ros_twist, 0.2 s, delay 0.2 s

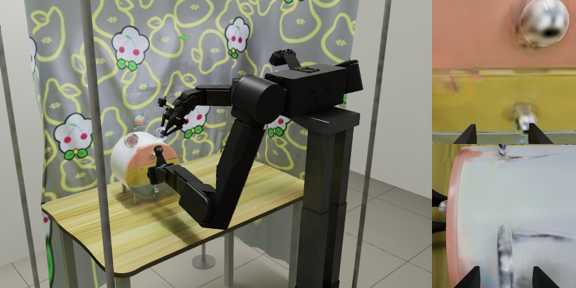R 581 146 267, 12 68 -73, 99 -16 1, 35. L 511 252 137, 93 -11 -35, -12 -99 -2, 34. Camera -940 1160 878, 72 -61 -34, -65 -76 0

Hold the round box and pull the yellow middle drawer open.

right_twist: {linear: {x: 0.000, y: 0.000, z: -0.001}, angular: {x: 0.01, y: 0.00, z: 0.01}}
right_gripper: {position: 0.005}
left_twist: {linear: {x: 0.001, y: 0.004, z: -0.001}, angular: {x: 0.00, y: 0.00, z: 0.00}}
left_gripper: {position: 0.034}
